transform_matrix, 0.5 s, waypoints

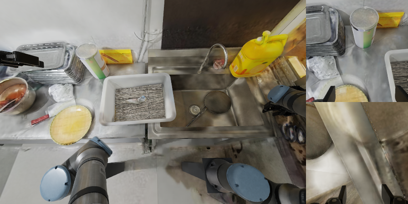R 330 -719 47, 5 -1 -100, -41 -91 -1, 56. L 381 421 427, 49 0 -87, -2 -100 -1, 88. Camera 80 -8 757, 42 0 -91, -1 -100 -1
right matrix: 0.911 -0.411 0.045 0.330 -0.411 -0.912 -0.008 -0.719 0.045 -0.011 -0.999 0.047; gripper: 0.056
left matrix: 0.873 -0.018 0.488 0.381 -0.020 -1.000 0.000 0.421 0.488 -0.010 -0.873 0.427; gripper: 0.088

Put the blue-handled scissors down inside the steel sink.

right matrix: 0.936 -0.339 0.095 0.245 -0.337 -0.941 -0.035 -0.841 0.102 0.001 -0.995 0.051
